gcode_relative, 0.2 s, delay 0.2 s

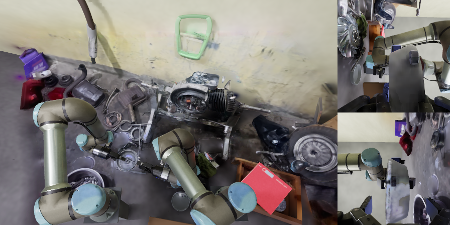R 265 187 257, 34 94 0, 0 0 -100, 88. L 297 282 255, -34 -94 0, 0 0 100, 35. Camera -114 -8 1547, 52 -1 -85, -1 -100 0

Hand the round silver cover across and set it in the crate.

T1 G91 G1 X2.4 Y7.5 Z0.0 A0.0 B0.0 C0.0 S87.3
T2 G91 G1 X0.0 Y0.0 Z0.0 A0.0 B0.0 C0.0 S0.3
